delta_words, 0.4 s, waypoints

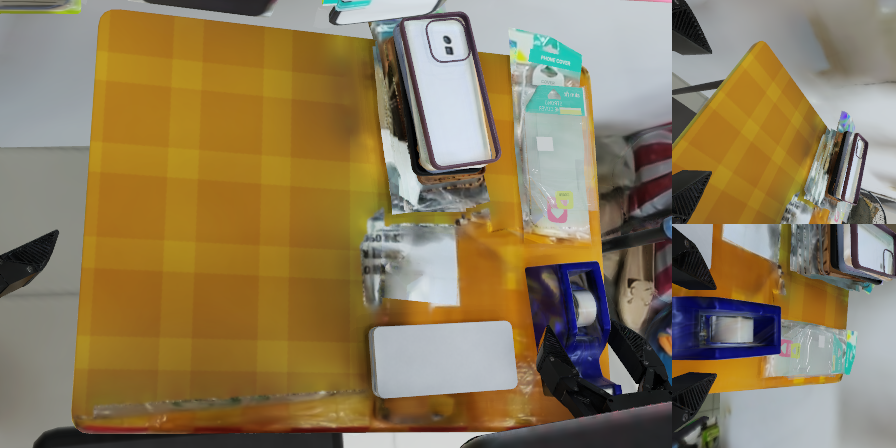R 510 855 85, -9 65 75, 99 1 11, 74. L -64 764 186, 62 62 48, 62 0 -79, 98. Camera 903, 26 94 21, 96 -27 0

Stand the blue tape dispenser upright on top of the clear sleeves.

R left 2 down 7 away 4 tipaway 0 close 38 L right 0 close 1
